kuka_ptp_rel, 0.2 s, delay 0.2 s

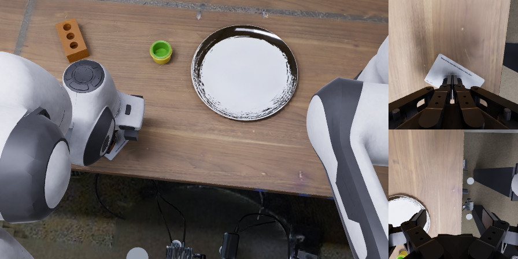R joints 0 -41 1 -153 1 112 46, 332 -240 310, 0 1 -100, -100 0 0, 85. L joints 2 9 -5 -160 6 170 38, 379 226 21, 2 1 -100, -100 1 -2, 1. Camera 13 0 1109, 35 3 -94, 10 -100 0

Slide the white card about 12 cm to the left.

L: PTP_REL {A1 2.59, A2 -0.03, A3 0.53, A4 0.24, A5 -0.60, A6 -0.27, A7 3.73}
L: GRIP(0.4)
